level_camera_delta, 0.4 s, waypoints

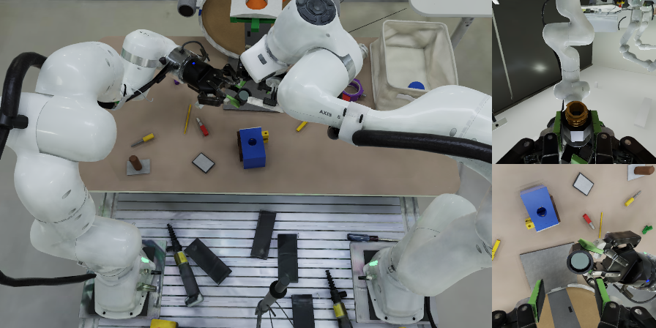R 14 840 598, -29 94 19, -94 -32 10, 60. L -28 907 608, 81 -3 -58, 58 1 81, 33. Camera 1165, -1 91 42, 100 1 0

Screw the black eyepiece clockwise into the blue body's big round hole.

R488498498501497501501 L507494502497500498467
